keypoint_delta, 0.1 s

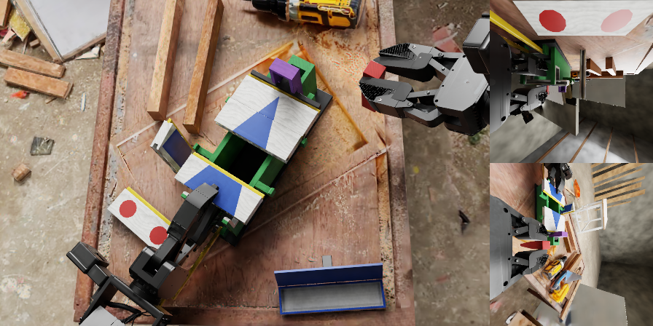R 64 686 362, -75 42 51, 56 0 83, 22. L -175 765 222, 57 0 82, 0 -100 0, 25. Camera 849, -16 93 33, 99 17 0

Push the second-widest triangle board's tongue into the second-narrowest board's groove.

R500500500509500513491500486 L500498501499503500500494501
